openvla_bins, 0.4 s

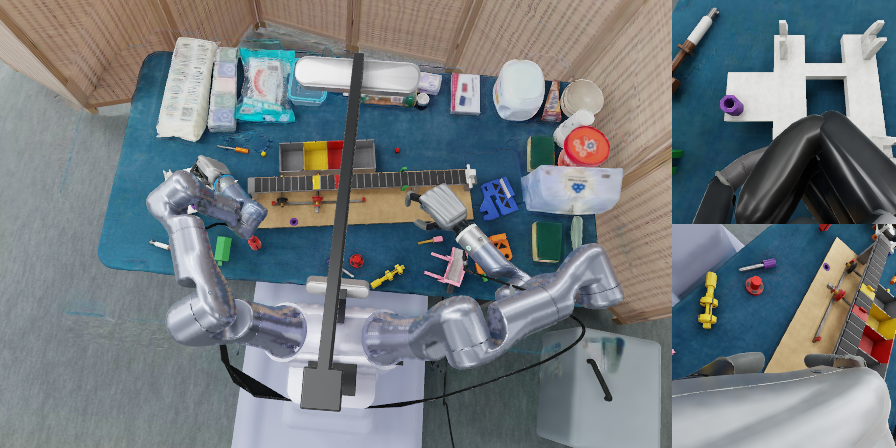R 193 -27 1199, -61 24 75, -48 -87 -11, 39, tips -13 96 123, -23 134 135, -28 81 85, -45 82 78, -63 85 73. L -366 -96 1353, -41 51 76, -23 -86 46, 6, tips -6 95 112, 14 110 142, 16 84 79, 34 89 74, 51 87 66. Camera 1304, 0 -29 -96

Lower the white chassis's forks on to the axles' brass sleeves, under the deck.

103 128 120 145 123 105 70 128 129 126 128 126 128 128 128 128 128 128 128 128 128 128 125 121 103 133 130 129 0 128 128 128 128 128 128 128 128 128 128 128 128 128 128 128
